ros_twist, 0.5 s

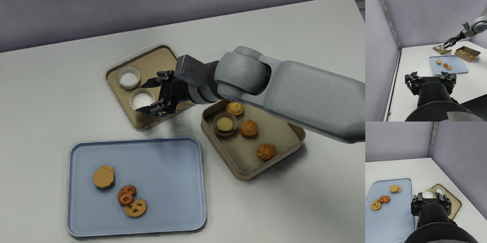R 625 77 86, 35 63 -70, 92 -38 12, 56. L 296 346 164, 78 -20 -60, -25 -97 1, 102. Camera 142 79 1005, 40 -8 -91, -20 -98 0

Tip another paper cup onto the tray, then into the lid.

right_twist: {linear: {x: 0.026, y: -0.010, z: -0.070}, angular: {x: 0.02, y: 0.19, z: -0.20}}
right_gripper: {position: 0.054}
left_twist: {linear: {x: 0.000, y: 0.000, z: 0.000}, angular: {x: 0.00, y: 0.00, z: 0.00}}
left_gripper: {position: 0.102}
